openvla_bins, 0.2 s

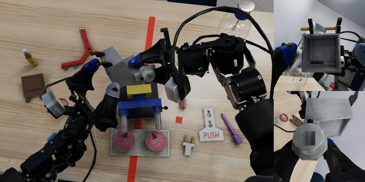R -8 -49 678, -97 11 23, -24 -70 -67, 18. L -65 -37 645, 46 -83 -33, 46 54 -70, 91. Camera 895, 0 -32 -95

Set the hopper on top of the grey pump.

124 129 126 126 124 127 10 128 128 128 128 128 128 254
